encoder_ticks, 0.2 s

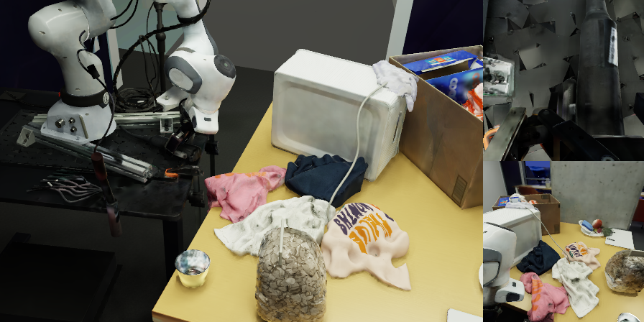R joints -24 16 15 -153 1 140 7, 267 -15 71, -47 16 -87, 28 96 2, 78. Camera 646 -1210 876, -12 82 -57, 99 16 2
1769,2227,2223,302,2057,3643,2126,78

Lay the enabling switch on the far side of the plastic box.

1773,2220,2219,286,2040,3667,2143,78
